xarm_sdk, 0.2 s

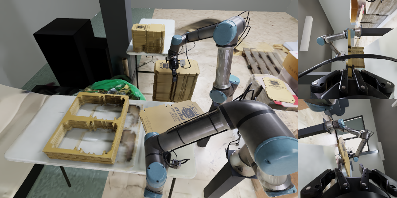R 428 -190 278, -4 100 -9, 19 10 98, 61. L 457 235 218, -21 -98 0, 0 0 -100, 14. Camera 519 698 948, 7 -70 -71, -100 -10 0
right.set_servo_cartesian([427.9, -190.1, 278.0, 95.2, -11.0, -178.6])
right.set_gripper_position(590)
left.set_servo_cartesian([456.8, 234.8, 218.5, -90.1, -0.1, 167.9])
left.set_gripper_position(135)

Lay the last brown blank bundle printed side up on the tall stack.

right.set_servo_cartesian([420.2, -88.6, 238.9, 90.1, -0.4, -180.1])
left.set_servo_cartesian([442.4, 199.3, 234.7, -90.1, -0.1, 168.8])
left.set_gripper_position(0)
